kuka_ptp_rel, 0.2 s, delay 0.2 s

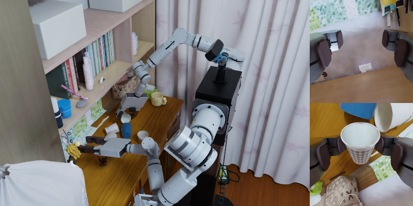R joints 14 99 112 61 -66 33 -69, 669 -206 79, 46 -11 -88, 69 67 27, 66. L joints 56 72 139 107 30 -69 -47, 697 252 201, 98 8 -15, -4 96 27, 101. Torso joints 290. Base. Camera -194 1272 1369, 32 -76 -56, -92 -39 0

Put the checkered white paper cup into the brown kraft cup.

R: PTP_REL {A1 0.95, A2 -3.63, A3 4.11, A4 0.69, A5 2.12, A6 2.88, A7 -5.59}
R: GRIP(65.5)
L: GRIP(100.8)
SET_base({forward 0.0, left 0.0, turn_left 0.05})
